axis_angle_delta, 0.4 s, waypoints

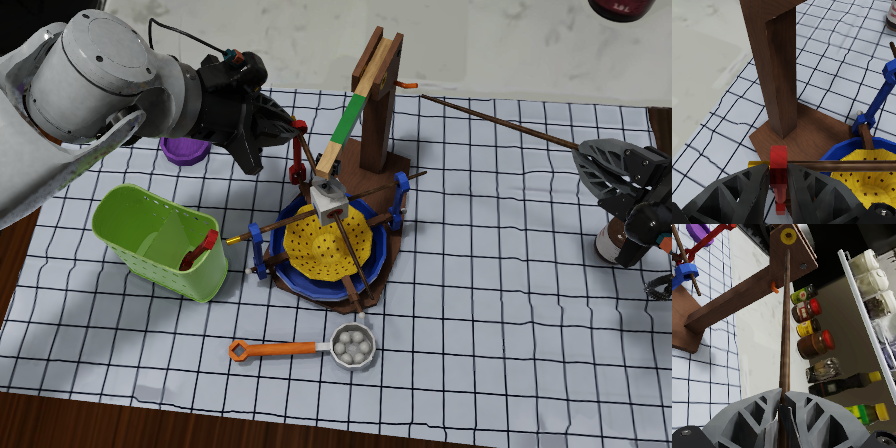R 432 -243 274, 72 60 -35, 54 -18 82, 5. L 495 78 192, 35 -59 -73, -89 -45 -6, 9. Camera 88 -12 806, 42 3 -91, 8 -100 0

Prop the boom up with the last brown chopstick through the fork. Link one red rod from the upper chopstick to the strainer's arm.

right position: 0.0 0.0 0.0; gripper: 0.0
left position: -1.1 -0.6 0.0; rotation: 0.44 -0.89 -0.10 1.4; gripper: 0.0
